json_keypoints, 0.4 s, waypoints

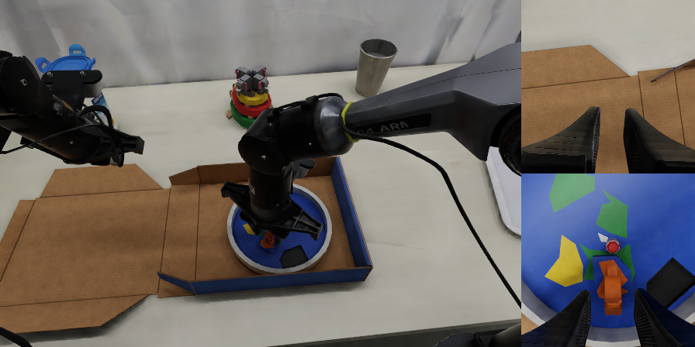R 220 6 56, 1 1 -100, -57 -82 -1, 31. L 317 255 164, 40 -6 -92, -16 -99 0, 18. Camera -49 37 548, 63 -4 -78, -9 -100 -2
{"right": {"points": [219.5, 5.5, 176.2, 234.9, 27.3, 56.5, 205.7, -14.7, 56.0]}, "left": {"points": [269.2, 262.2, 273.5, 313.9, 236.0, 163.6, 320.0, 273.3, 163.7]}}

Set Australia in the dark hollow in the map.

{"right": {"points": [220.6, 2.9, 163.7, 236.1, 24.7, 43.8, 206.6, -18.1, 43.5]}, "left": {"points": [269.1, 262.4, 273.7, 313.7, 236.5, 163.8, 319.9, 273.3, 163.9]}}
